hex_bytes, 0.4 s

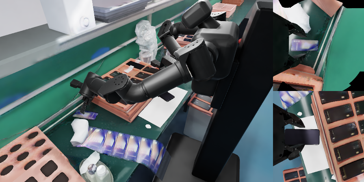R 169 706 881, -9 99 10, 78 1 63, 75. L -339 783 811, -39 92 9, 21 0 98, 80. Camera 839, 0 62 79, 100 0 0

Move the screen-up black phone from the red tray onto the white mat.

72D7F0A4D7F77F5800AF8800800800800800800433
